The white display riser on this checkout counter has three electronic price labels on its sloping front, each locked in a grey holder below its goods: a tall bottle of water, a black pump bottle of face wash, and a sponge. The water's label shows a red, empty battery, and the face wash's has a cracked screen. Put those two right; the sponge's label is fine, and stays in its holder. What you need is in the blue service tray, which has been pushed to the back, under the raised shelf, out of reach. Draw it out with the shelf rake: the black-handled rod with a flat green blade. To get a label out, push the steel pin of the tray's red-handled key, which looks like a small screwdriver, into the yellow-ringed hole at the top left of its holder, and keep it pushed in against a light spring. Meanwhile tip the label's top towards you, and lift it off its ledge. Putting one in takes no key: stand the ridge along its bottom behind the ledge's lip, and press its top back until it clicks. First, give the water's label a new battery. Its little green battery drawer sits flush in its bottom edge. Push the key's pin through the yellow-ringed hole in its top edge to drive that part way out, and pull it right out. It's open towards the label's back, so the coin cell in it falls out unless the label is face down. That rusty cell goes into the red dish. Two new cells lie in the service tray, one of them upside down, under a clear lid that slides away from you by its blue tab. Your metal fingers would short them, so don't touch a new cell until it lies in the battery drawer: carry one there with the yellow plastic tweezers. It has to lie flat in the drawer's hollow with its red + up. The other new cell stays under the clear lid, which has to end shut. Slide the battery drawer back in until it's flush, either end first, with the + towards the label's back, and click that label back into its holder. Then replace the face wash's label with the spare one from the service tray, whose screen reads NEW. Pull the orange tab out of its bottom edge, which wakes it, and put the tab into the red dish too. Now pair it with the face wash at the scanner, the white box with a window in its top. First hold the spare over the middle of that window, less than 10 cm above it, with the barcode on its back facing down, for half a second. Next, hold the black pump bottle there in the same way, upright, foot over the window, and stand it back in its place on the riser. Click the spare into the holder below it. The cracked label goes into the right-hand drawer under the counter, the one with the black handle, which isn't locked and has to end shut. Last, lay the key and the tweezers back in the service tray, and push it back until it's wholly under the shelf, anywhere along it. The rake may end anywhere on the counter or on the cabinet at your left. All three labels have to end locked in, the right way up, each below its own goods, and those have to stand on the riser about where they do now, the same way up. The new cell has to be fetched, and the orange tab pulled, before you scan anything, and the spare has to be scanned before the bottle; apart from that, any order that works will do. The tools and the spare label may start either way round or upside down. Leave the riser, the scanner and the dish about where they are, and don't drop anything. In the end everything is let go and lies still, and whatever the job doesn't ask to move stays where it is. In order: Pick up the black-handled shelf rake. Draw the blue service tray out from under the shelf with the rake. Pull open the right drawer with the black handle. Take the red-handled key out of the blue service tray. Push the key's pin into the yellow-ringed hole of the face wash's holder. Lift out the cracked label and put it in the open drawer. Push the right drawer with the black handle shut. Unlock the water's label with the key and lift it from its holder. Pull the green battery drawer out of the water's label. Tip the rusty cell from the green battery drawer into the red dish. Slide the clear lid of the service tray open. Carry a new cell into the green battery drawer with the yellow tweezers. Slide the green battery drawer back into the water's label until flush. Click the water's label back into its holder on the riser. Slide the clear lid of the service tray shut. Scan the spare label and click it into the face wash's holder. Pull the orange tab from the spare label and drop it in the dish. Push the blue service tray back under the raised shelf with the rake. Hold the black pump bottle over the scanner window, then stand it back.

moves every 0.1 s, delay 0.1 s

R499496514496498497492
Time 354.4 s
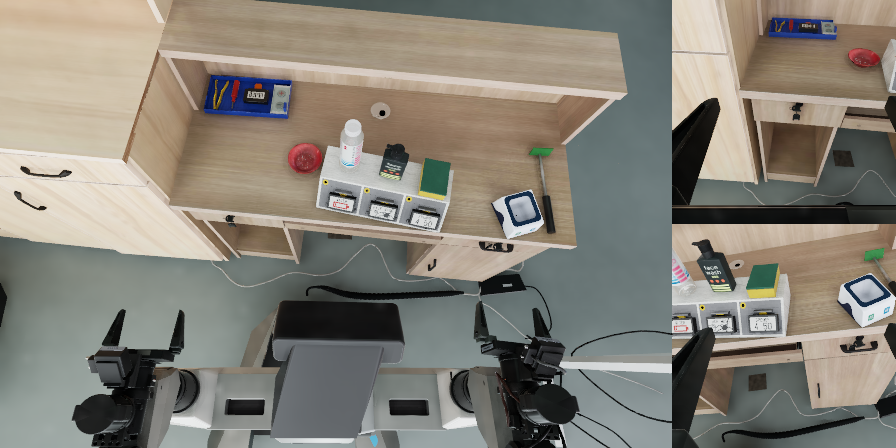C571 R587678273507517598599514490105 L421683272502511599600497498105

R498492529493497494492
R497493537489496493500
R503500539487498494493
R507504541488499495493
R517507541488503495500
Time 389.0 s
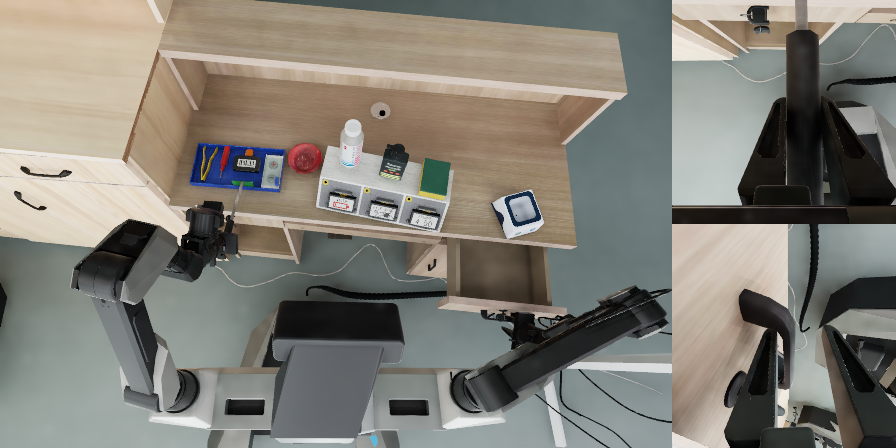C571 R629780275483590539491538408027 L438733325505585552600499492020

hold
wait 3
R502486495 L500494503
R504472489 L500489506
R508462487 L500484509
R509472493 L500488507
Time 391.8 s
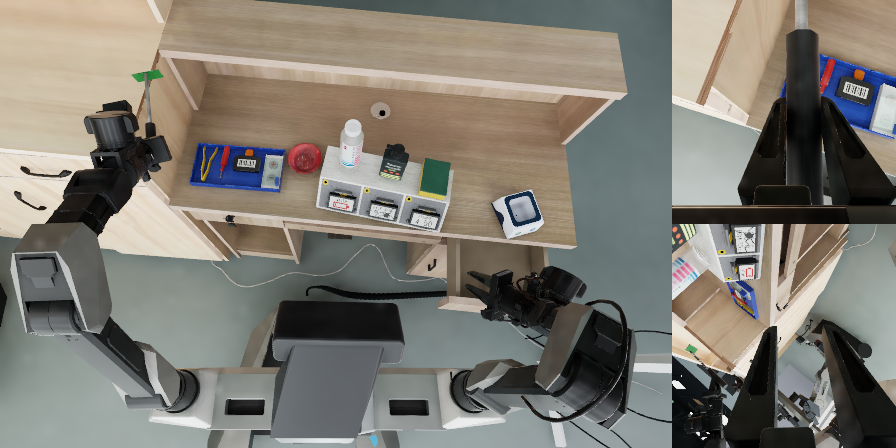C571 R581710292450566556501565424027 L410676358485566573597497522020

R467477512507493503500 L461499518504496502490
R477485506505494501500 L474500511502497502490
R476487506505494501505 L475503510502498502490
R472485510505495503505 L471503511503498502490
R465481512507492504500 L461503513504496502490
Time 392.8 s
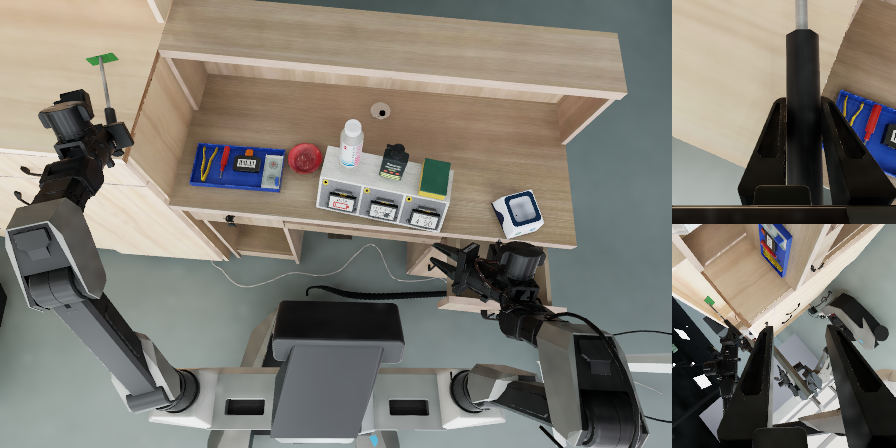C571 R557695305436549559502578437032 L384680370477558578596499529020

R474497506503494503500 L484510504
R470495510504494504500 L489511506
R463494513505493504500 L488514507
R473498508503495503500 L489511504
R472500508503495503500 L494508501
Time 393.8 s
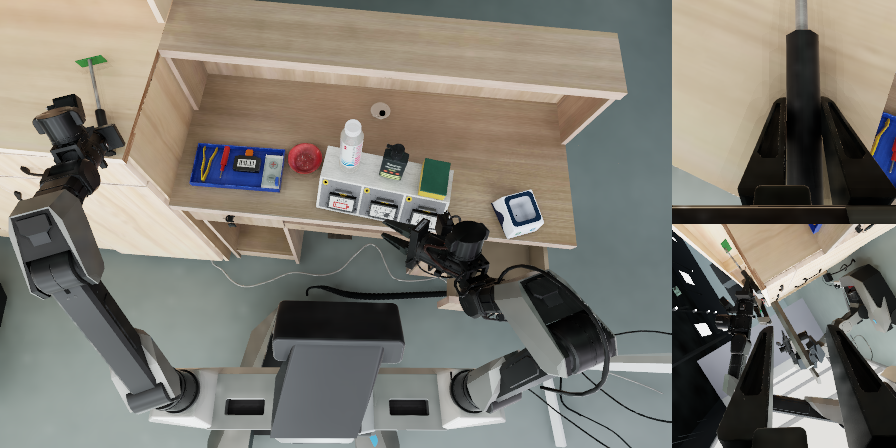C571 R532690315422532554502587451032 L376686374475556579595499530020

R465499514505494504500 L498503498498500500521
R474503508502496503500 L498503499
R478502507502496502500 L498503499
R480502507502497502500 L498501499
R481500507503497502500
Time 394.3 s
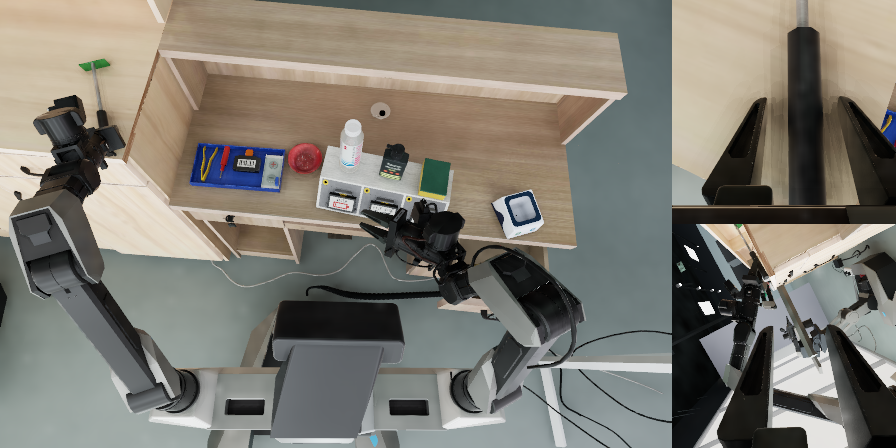C571 R519689321417523551499590457032 L376687373475557578595500530044

R484501505502497502500
R487501504
R490501503501499501500
R490500502501498501500
R491500503
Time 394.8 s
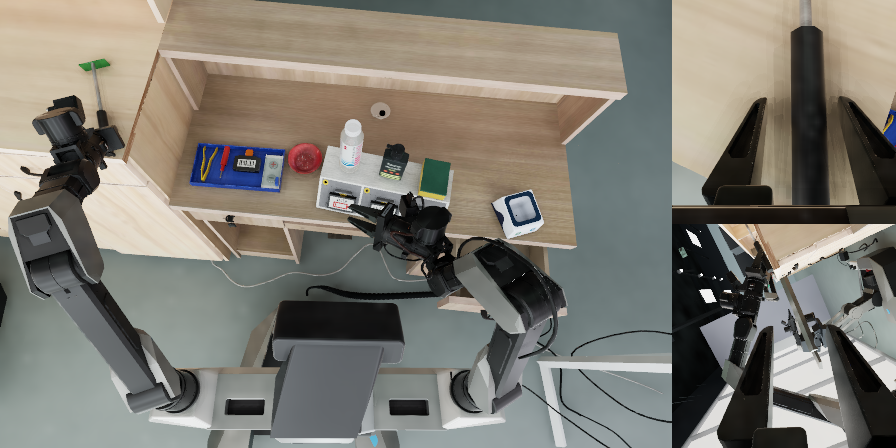C571 R514689323415520549499592461032 L376688373475557578595500531044

R491500503501499501500
R491500502501499502500
R494501501
R497501500
hold
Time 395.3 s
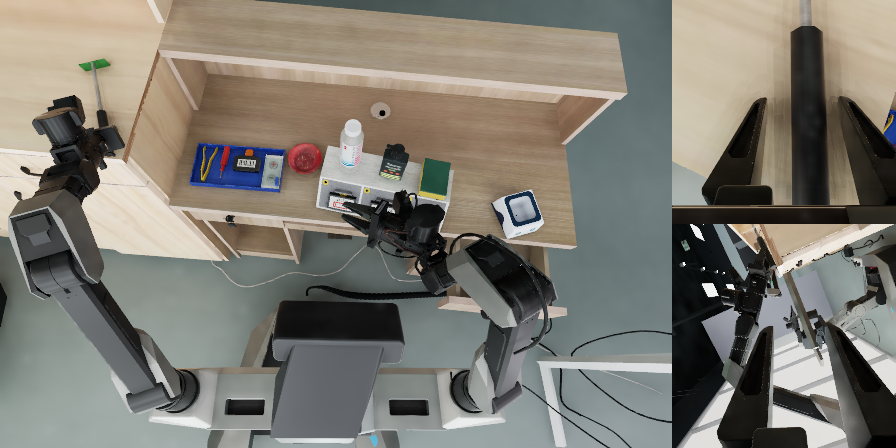C571 R511689325414517548498593462032 L376688373475557578595500530044

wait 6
L509488485
L518475469499501500500
L532465468498506500500
L543463477496510500500
L547480489494512499500
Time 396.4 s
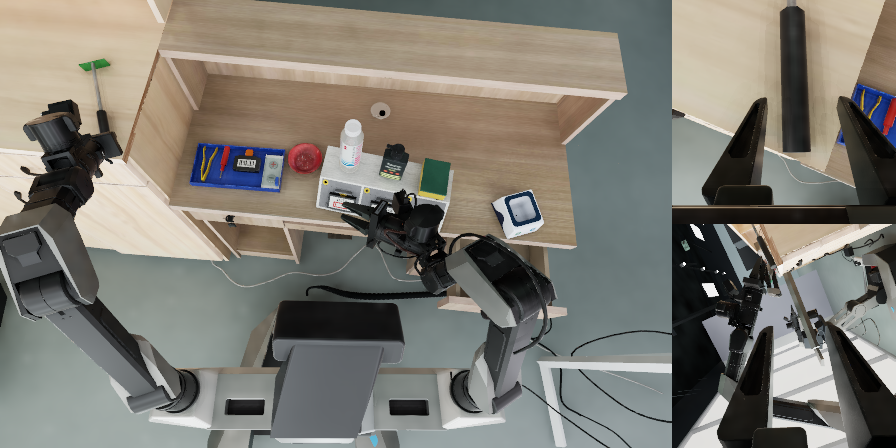C571 R510688325414517547497592462032 L382679363478560577596501527044

L545492496494511499500
L536499499495509499500
L530511503496508499495
L525522508497506499495
L525530510496506500500
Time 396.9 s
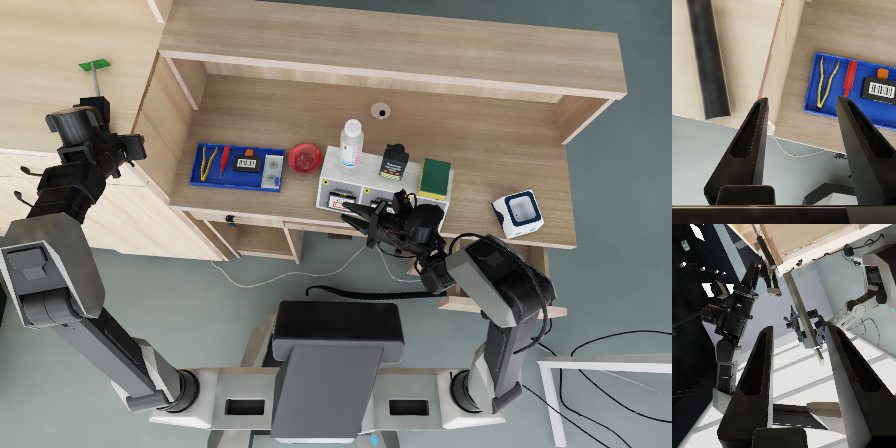C571 R510688325414517547497592462032 L399677362490566574599501512041

L524538510495506499500
L522538510496505499500
L518535510497504500500
L517536510497504500500
L516537511497504500500
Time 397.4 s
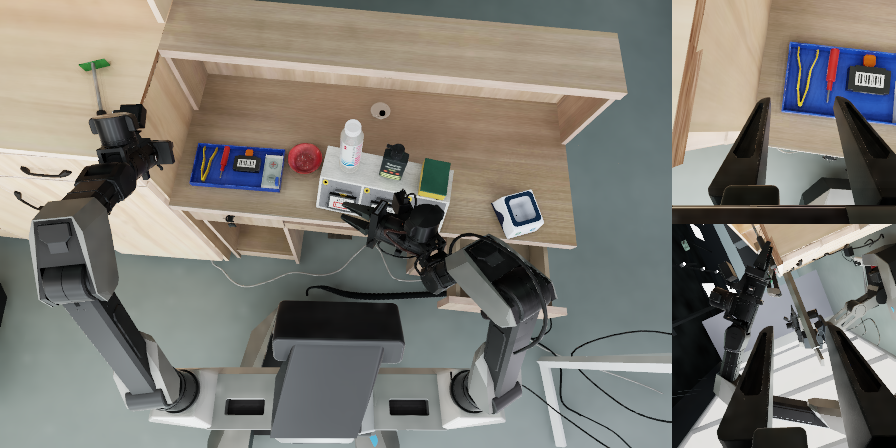C571 R510688325414517547497592462032 L408691366497569572600501504039

L516537510497503500500
L515537510497503500500
L516537511497503499500
L514535511497503500500
L515536512498503500500
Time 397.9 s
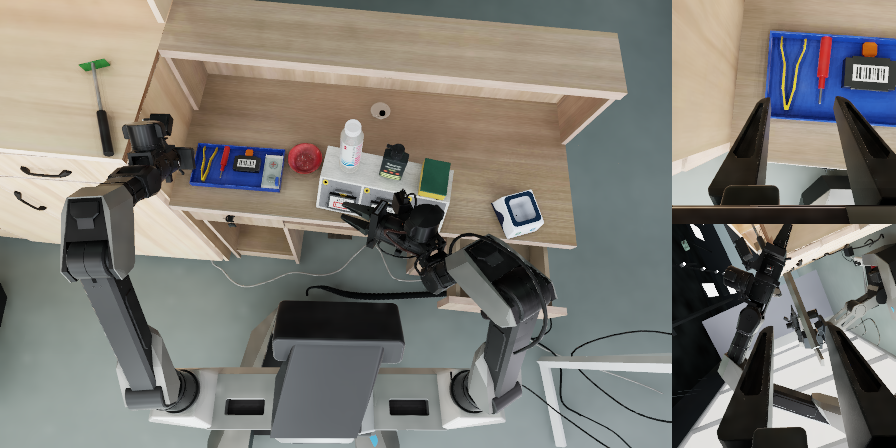C571 R510688325414517547497592462032 L415709372501573569600500499039

L516533513499504500500
L515534512498504499500
L515535512498503499500
L514534513499503500500
L515532512498503500500
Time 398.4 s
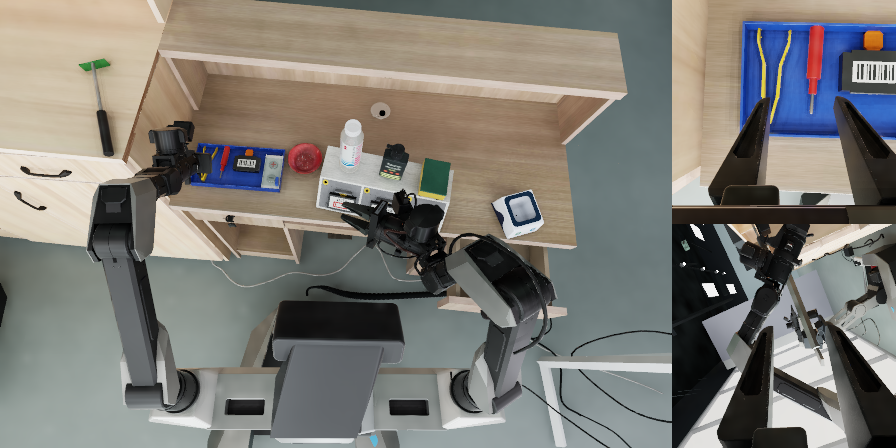C571 R510688325414517547497592462032 L420725377504575566600500494039

L511521507
L509516506500502500495
L508515506500502500495
L508514507
L508515504499502500500
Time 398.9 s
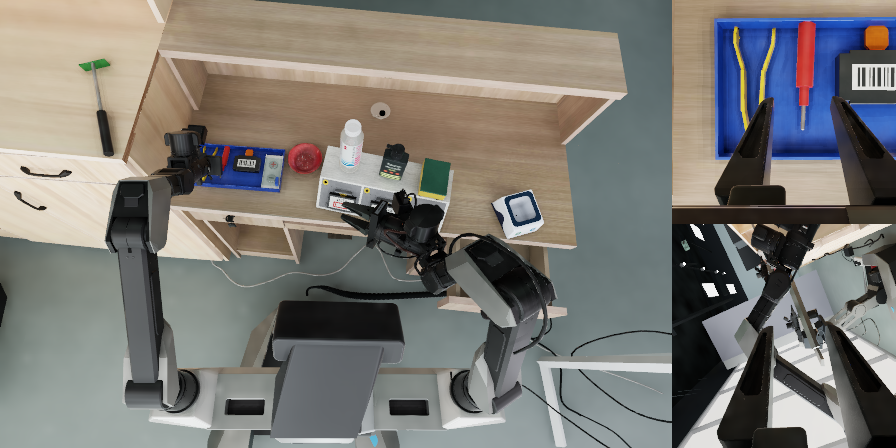C571 R510688325414517547497592462032 L423735381506576565600500491035

L508512503
L507508504
L506507503
L506507503499501500500
L506508502
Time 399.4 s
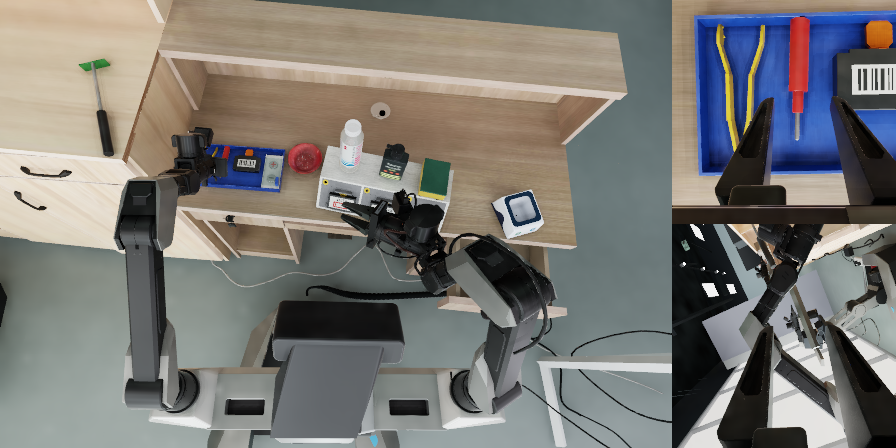C571 R510688325414517547497592462032 L425740382506576565599500490035

L506506503
L505504501
L504502500
L503500500
L503500500
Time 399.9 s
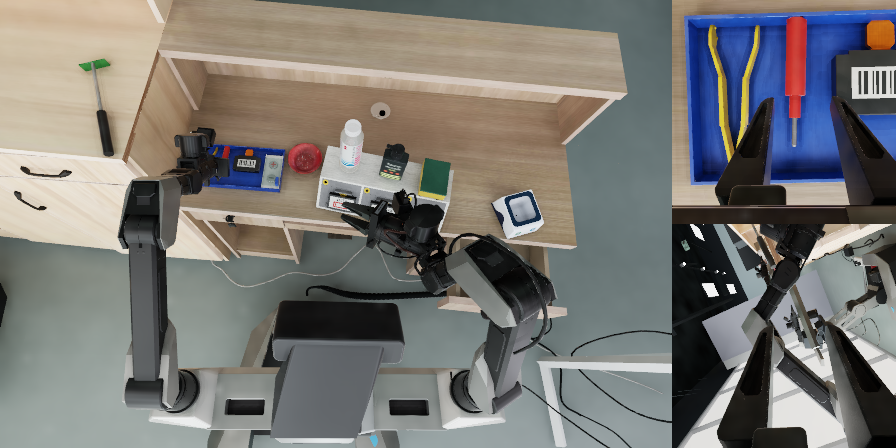C571 R510688325414517547497592462032 L426742383507576564599500489035

L503500500
L503500500
L503500500
L502500500
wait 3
L498508505500501500495
L497515509500501500495
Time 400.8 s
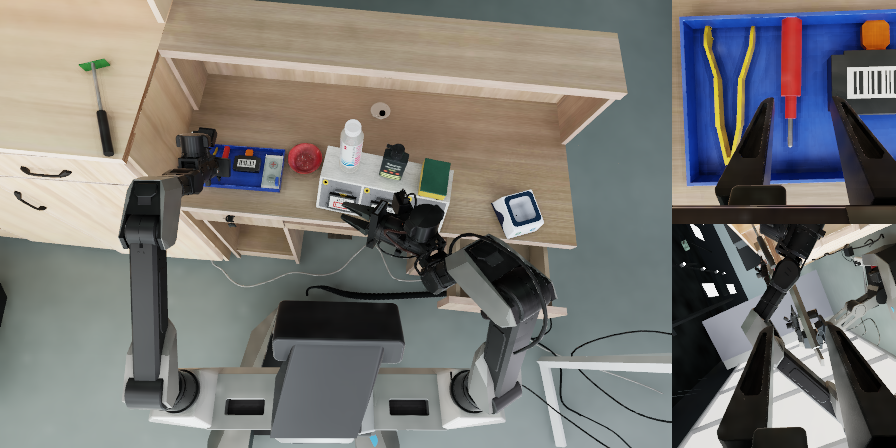C571 R510688325414517547497592462032 L427742384507576564599500489034

L495519509
L495514506
L494509506500500500500
L495507506
L495507506
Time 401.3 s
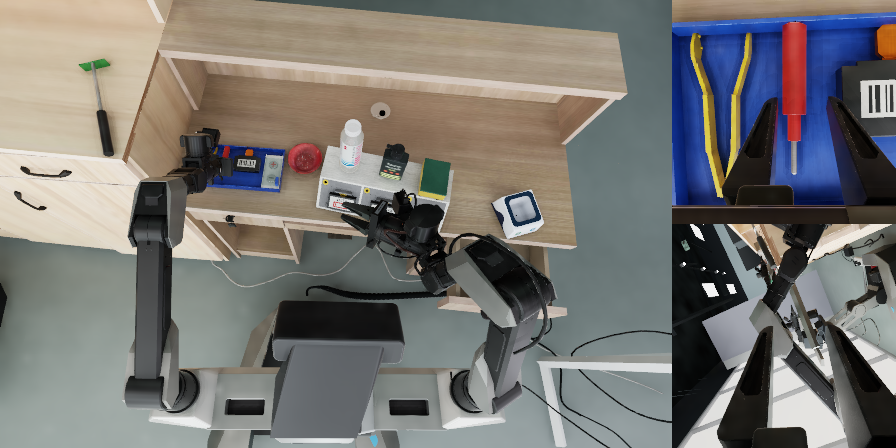C571 R510688325414517547497592462032 L427748387508576564599500488030

L496509504
L497507504
L498506505
L498506505
L498504503499500500470
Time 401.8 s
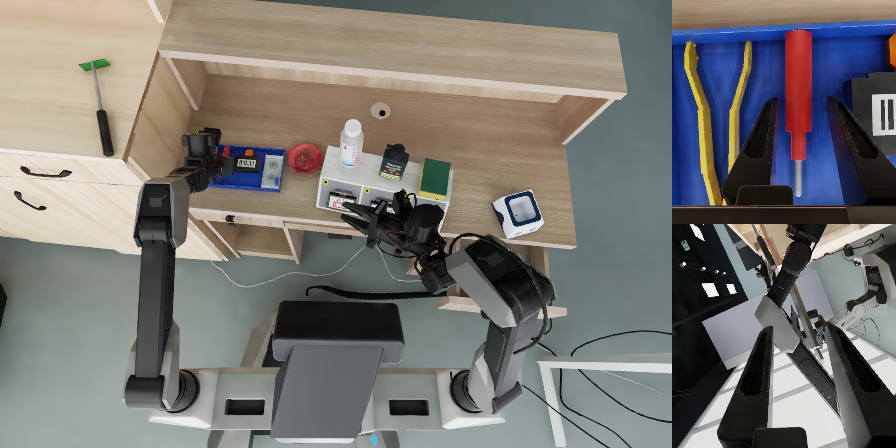C571 R510688325414517547497592462032 L427751389508576564599500488030

L498502501499500500470
L498500500500500500483
L498500500500500500485
L498500499500500500486
L498500500500500500486
hold
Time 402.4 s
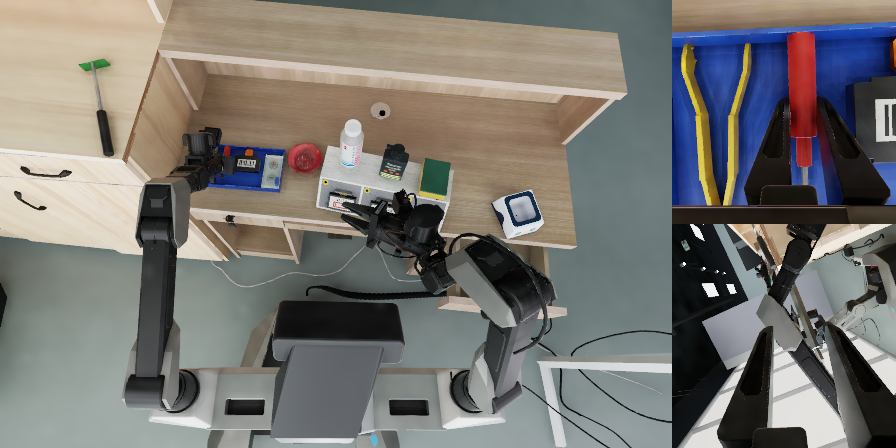C571 R510688325414517547497592462032 L427752390508577564599500487015

hold
hold
hold
hold
hold
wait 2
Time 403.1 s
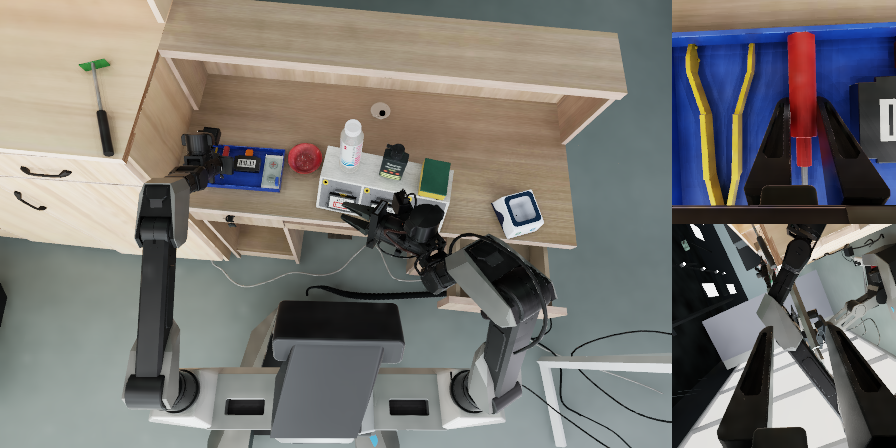C571 R510688325414517547497592462032 L426752390508577564599500488015

L501485498
L501471495
L510463489498501494490
L518461485497501489490
L524469479493500485490
L528476475491500483490
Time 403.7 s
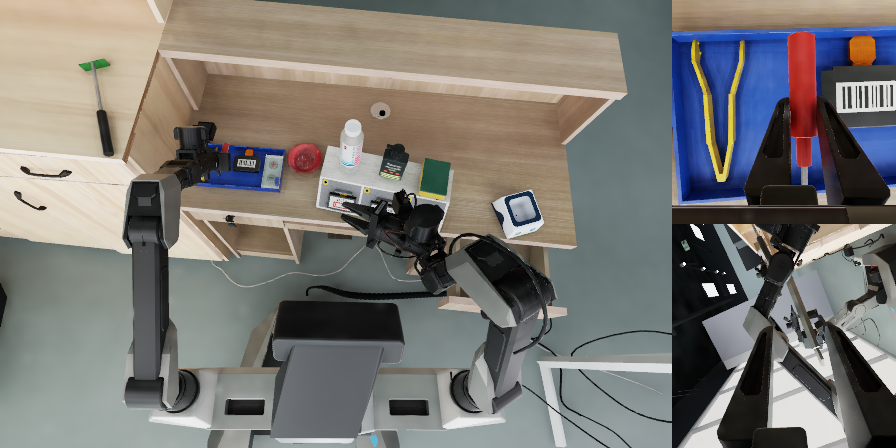C571 R510688325414517547497592462032 L429740385516578560599489488015

L530479476491501483490
L529479476492501484490
L520485485495500490490
L520485484495501490490
L525483480493501486490
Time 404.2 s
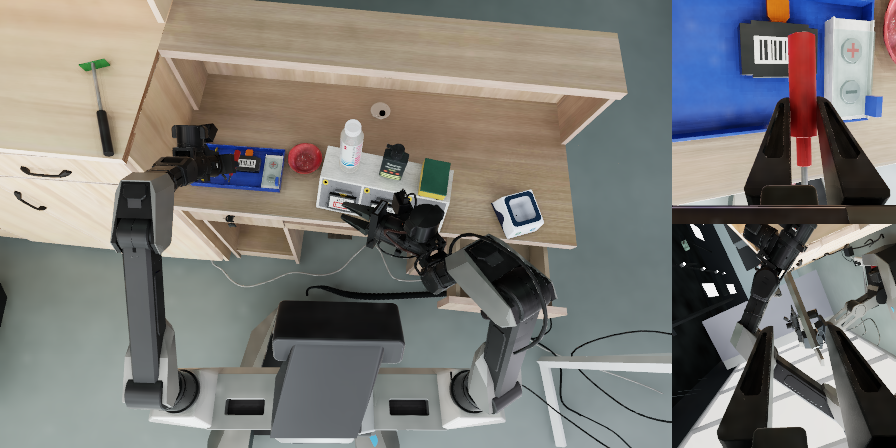C571 R510688325414517547497592462032 L439732375534580550594466490015

L519486484495500490490
L519484485495500490490
L524483480493501486490
L520485485495501490490
L521484484495501489490
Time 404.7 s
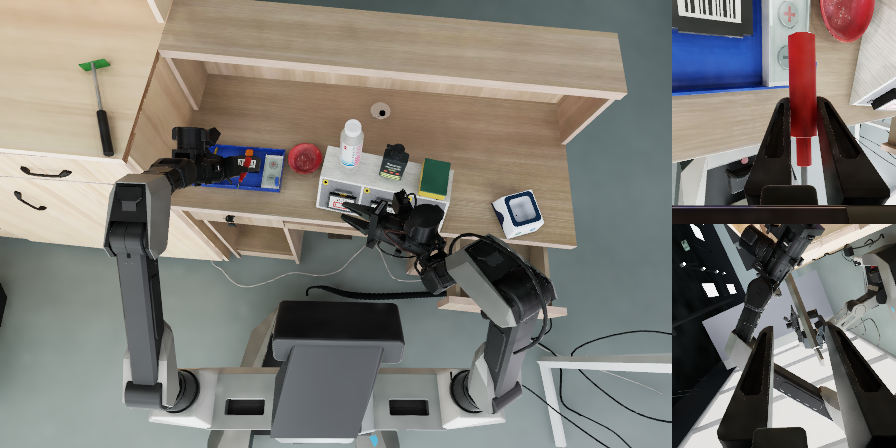C571 R510688325414517547497592462032 L449725367551576541584446495015

L526481480493501485490
L529478475491501483490
L530476475491501483490
L529477475492501484490
L528479476493501484490
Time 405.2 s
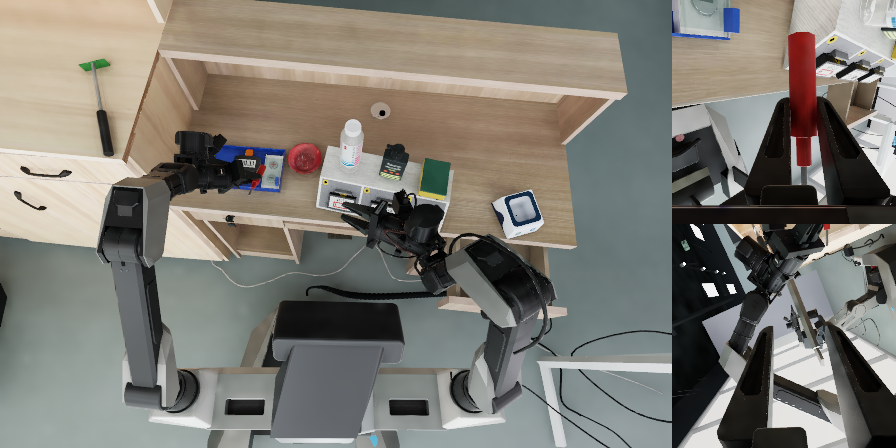C571 R510688325414517547497592462032 L460716357569566531568427504015

L519486483495501490490
L520486482495501490490
L525481479493500485490
L529478474492501483490
L528479474492502484490
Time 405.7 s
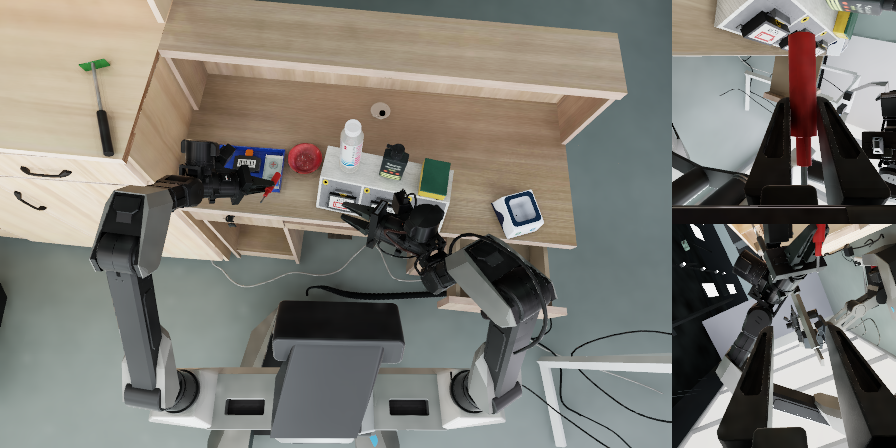C571 R510688325414517547497592462032 L471707347584549524546413515015

L519486482495502490490
L520485482495501489490
L524480479493500485490
L529479473493502484490
L529480472493502484490
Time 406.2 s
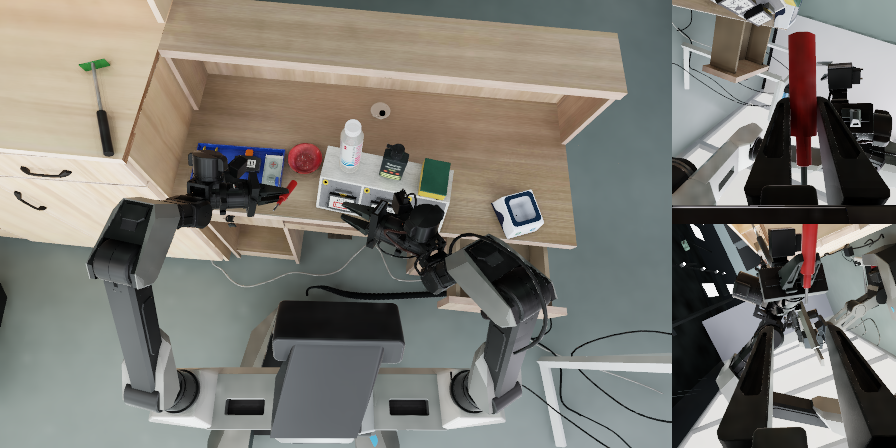C571 R510688325414517547497592462032 L482698338594530519525407527015

L519487480495502490490
L517490482496502492490
L517488484495501491490
L519489483496501491490
L516493485497501493490
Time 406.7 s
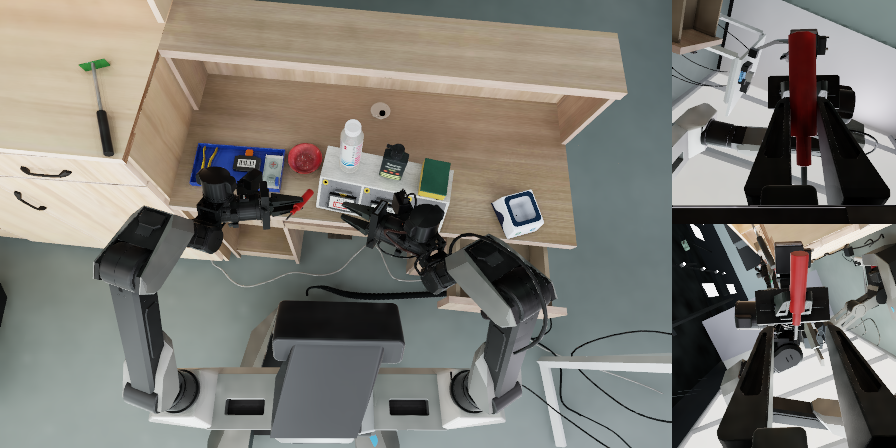C571 R510688325414517547497592462032 L490691329598513516507407535015

L513496489498501496490
L511499491
L510498493
L509497494
L509497494
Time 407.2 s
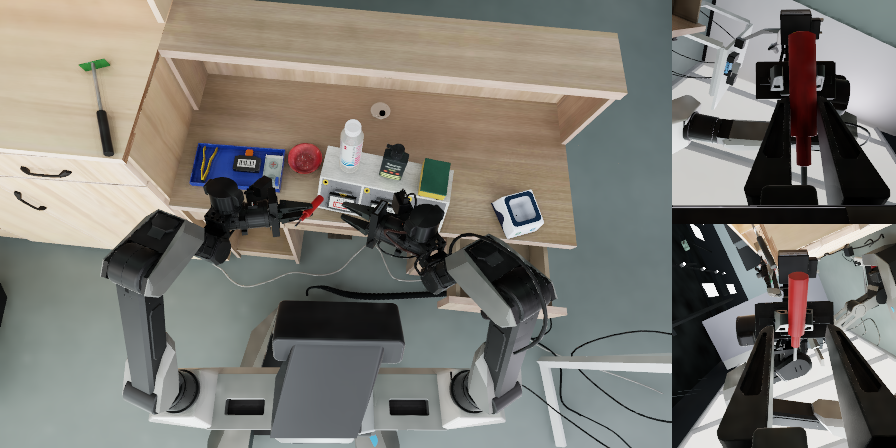C571 R510688325414517547497592462032 L495689325598509515503407538015

L509498494500501499490
L509496494
L506498495
L504499496
L502499498
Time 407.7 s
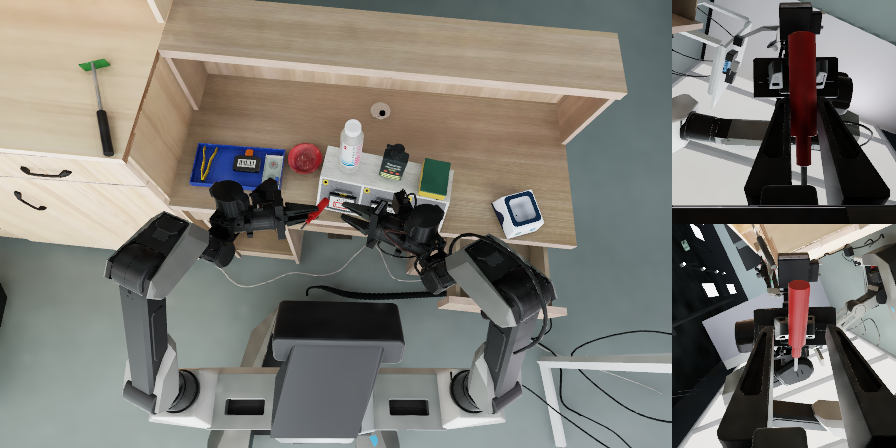C571 R510688325414517547497592462032 L498688324599508514503407537015

L502499498
L502499498
L502499498
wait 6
R491502503
R484504505500501499500
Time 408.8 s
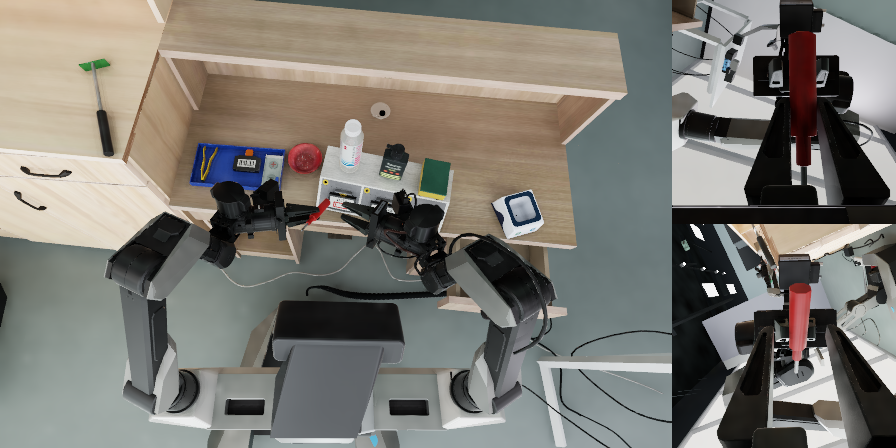C571 R510688325414517548497593462032 L499688323599508514503407538015

R481506504
R483507502
R486506503499500499500
R489505503
R491504502
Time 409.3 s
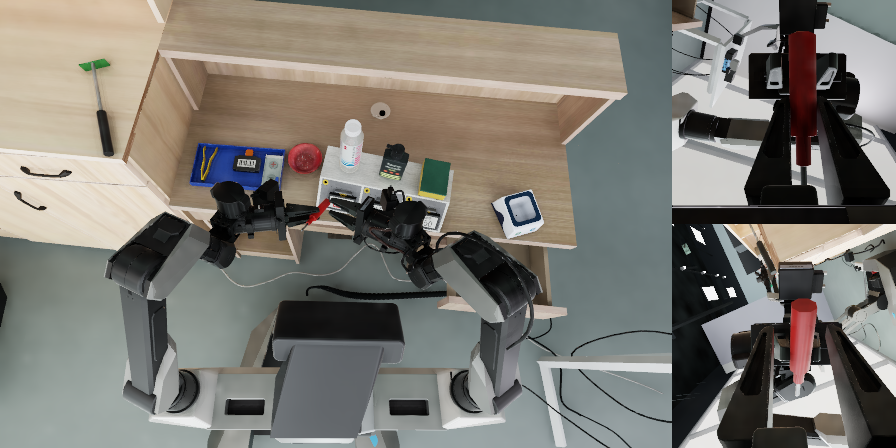C571 R503689328415517549498593463032 L499688323599508514503407538015

R493503502
R493504502
R493504503
R493504503
R495503501499500500468
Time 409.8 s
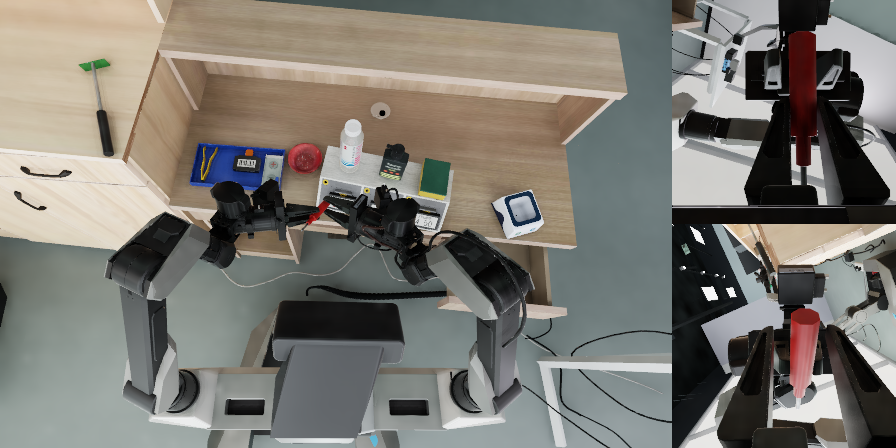C571 R500690329415518549498593463032 L499688323599508514503407538015

R498502500499500500468
R499502500499500500481
R499501500500500500485
R499501500500500500485
R499501500500500500485
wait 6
L500500500500500499519
L500500500500500499519
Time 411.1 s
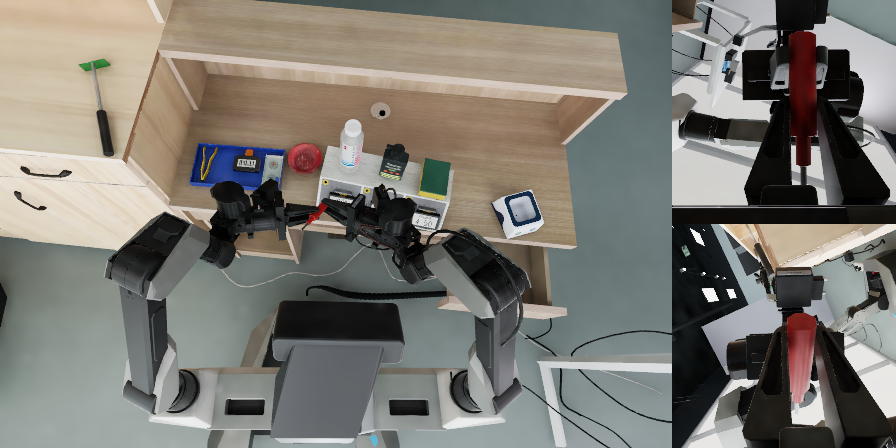C571 R499691329415518549497592462016 L499688323599508514502407538016

L500500501500500500515
hold
R502498501
R501499500
R501499500
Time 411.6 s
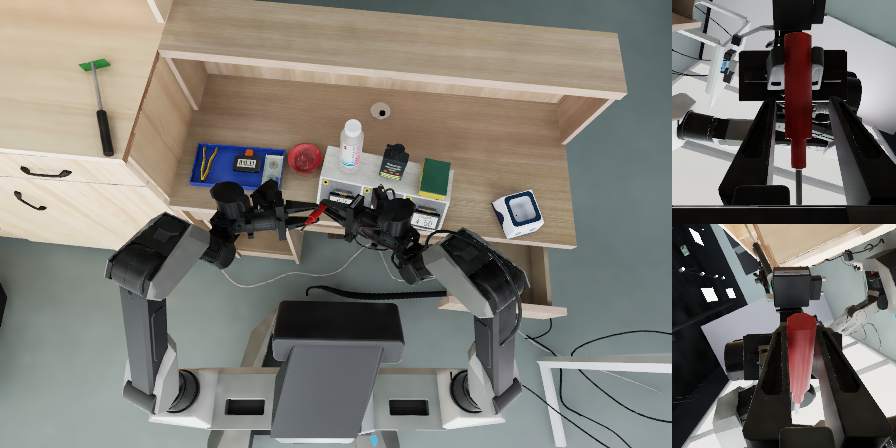C571 R499691329415518549498592462016 L499688323599508514502408538032

L489503507498500501500
L481505513497500502500
L478504517497498503500
R500499500507499496490 L487503515493499506500
R500499500515497492490 L495502512488500509500
R500499500523495487490 L500498510486500510500
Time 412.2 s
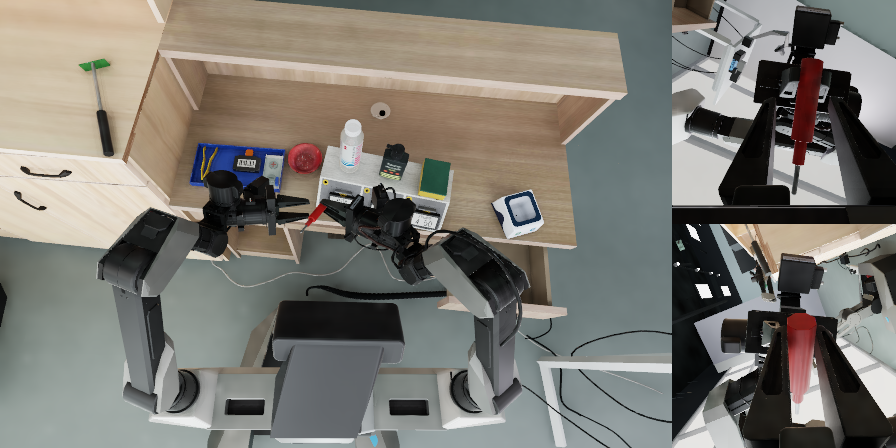C571 R499691329415518549502595469016 L493692327598517512509412547032

R500500500529494484490 L502497509486500511500
R500500500534493481490 L504498509486501511500
R500500500536492480490 L505499508486501510500
R500500500522495488490 L505498506492501506500
R500499500523495487490 L505502505491501506500
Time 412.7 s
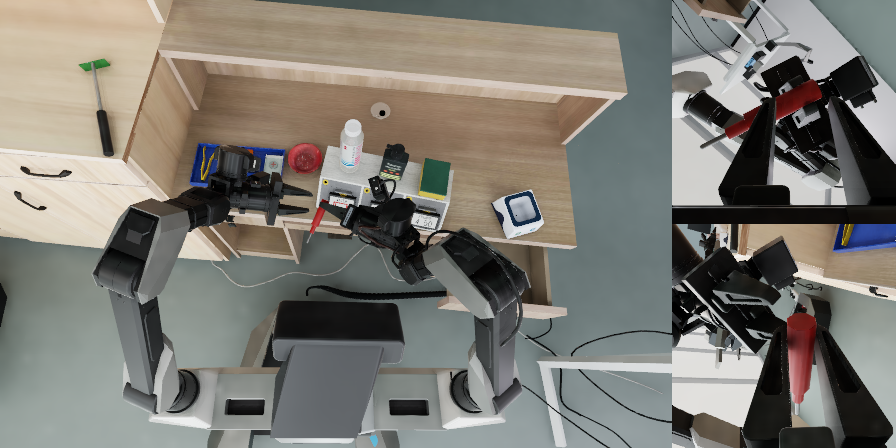C571 R499691329415518549533592523016 L494691331593536505524429566032

R500499500535493481490 L504503505488501509500
R500499500525495487490 L504501505492500507500
R500499501524495487490 L505500506492500506500
R500500500535493481490 L505502505488501509500
R500500500524495487490 L504502505491501507500
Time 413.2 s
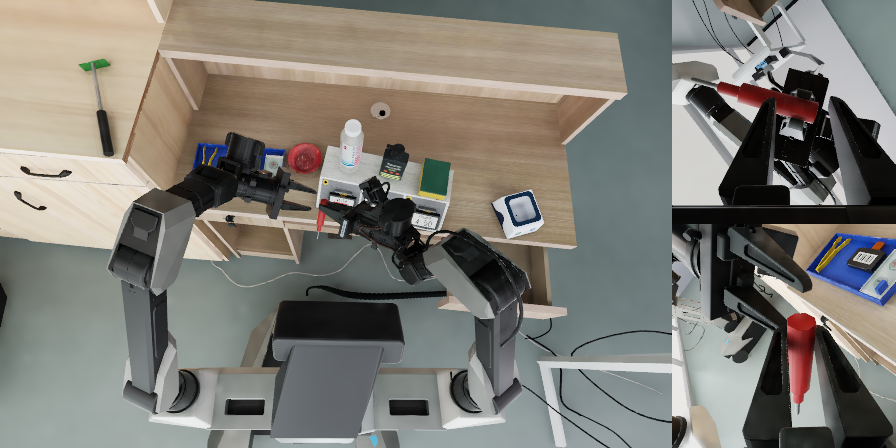C571 R499691329415518549550555567016 L495693332587549496533446577032

R500500500525494486490 L503499504497501502500
R500500500537492479490 L501499502
R500500501540492478490
R500499501539492479490
R500500500534493481490
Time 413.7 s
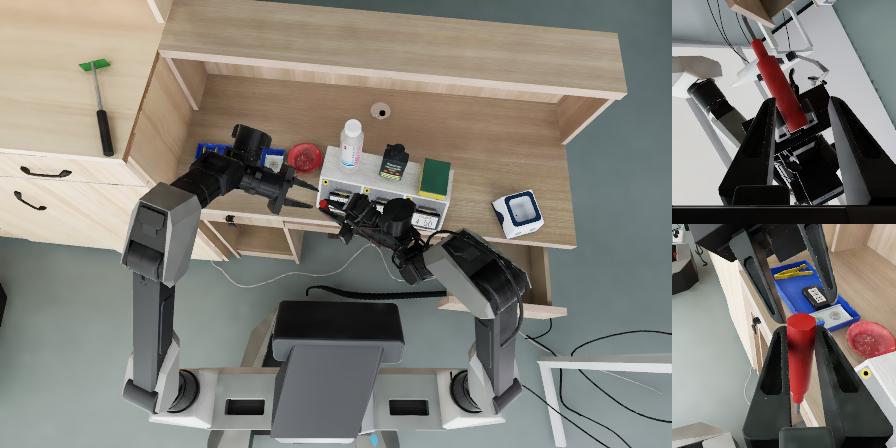C571 R499691329415519549547487587016 L496693333585552493536451580032

R499500500530493483490
R499499500516496491490
R500499500504499498490
hold
hold
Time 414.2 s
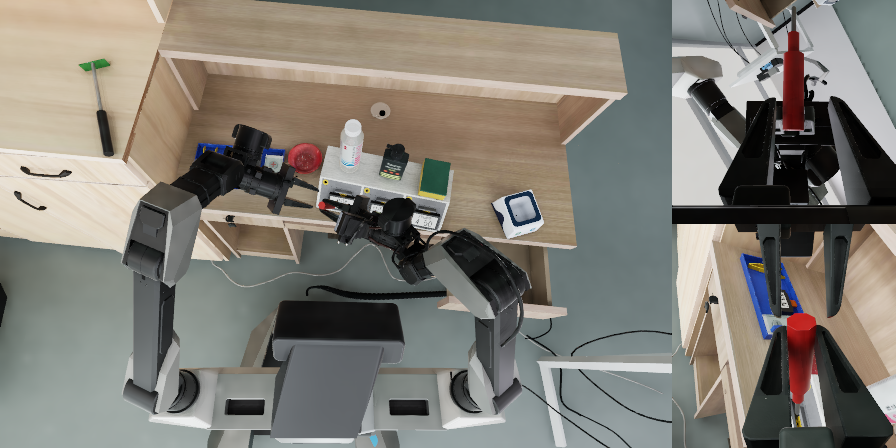C571 R499691329415519549535451580016 L496693333585552493536451580032

hold
L508506499501499499500
L514511498
L516513494
L510509495
L508508497500500499500
L508507498
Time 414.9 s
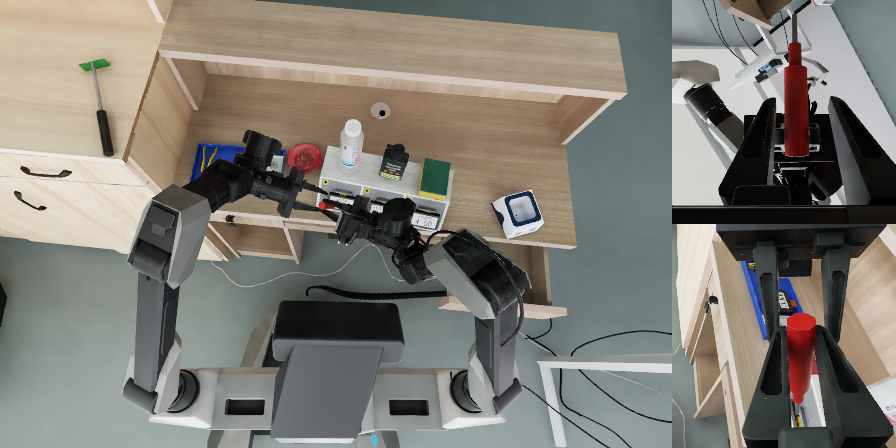C571 R499691329415519549535451580016 L501696333586551494535449579032

L508508496
L507507497
L504505498
L505504498
L506504498
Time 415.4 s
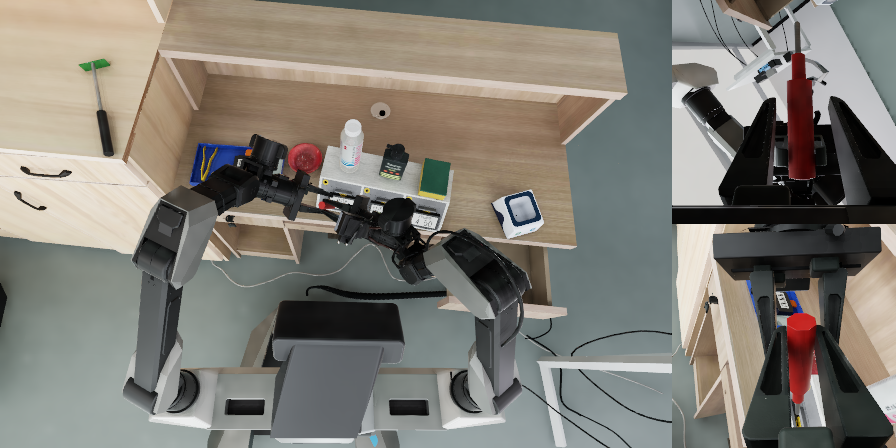C571 R499691329415519549535451580016 L504698332586550495534449579032

L507505498
L504505498499499500468
L502503499499499500468
L500501499500500501481
L500500499500500501486
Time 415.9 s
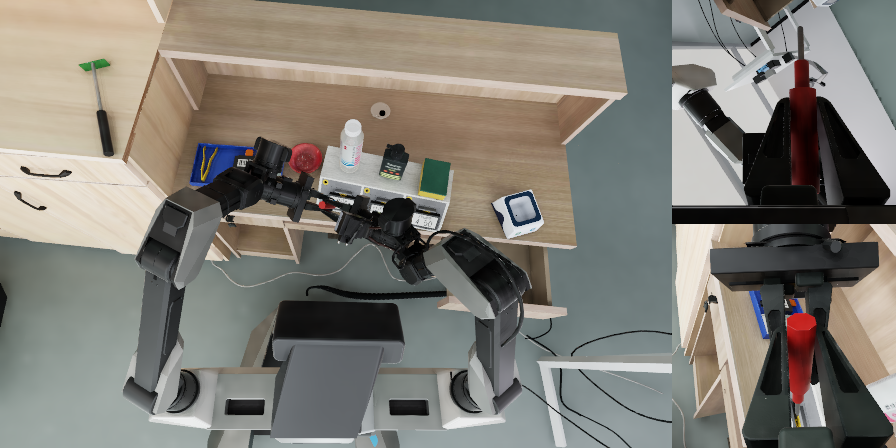C571 R499691329415519549535451580016 L506700332587550495534449579015

L500501499500500500486
L500501499500500500486
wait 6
R500500501500500500519
R500500501500500500519
R500500500500500500516
